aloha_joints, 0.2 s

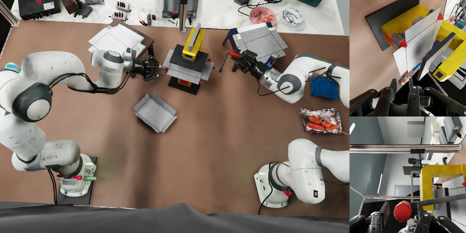R joints -87 43 105 -144 133 151 -93, 530 -256 369, 62 79 0, 0 -1 -100, 53. L joints 12 12 -44 -129 -94 143 -1, 488 98 246, 14 -88 -46, 72 -23 65, 26. Camera -145 14 1286, 35 0 -94, 5 -100 2
[0.204, 0.213, -0.772, -2.245, -1.637, 2.491, -0.014, 0.30, -1.514, 0.743, 1.831, -2.505, 2.316, 2.636, -1.622, 0.60]

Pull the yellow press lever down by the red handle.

[0.204, 0.213, -0.772, -2.245, -1.637, 2.491, -0.014, 0.30, -1.521, 0.743, 1.832, -2.510, 2.320, 2.634, -1.628, 0.60]
